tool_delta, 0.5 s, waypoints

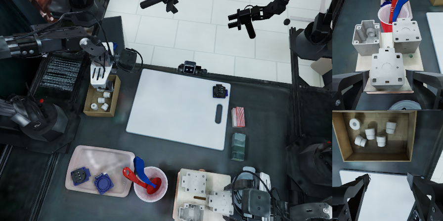R -186 657 355, 13 99 -1, 9 0 100, 60. L 163 611 -34, -71 70 8, 16 4 99, 60. Camera 769, 0 94 35, 100 0 0

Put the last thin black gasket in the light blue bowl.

R499500500500499500501 L531538465498506519480
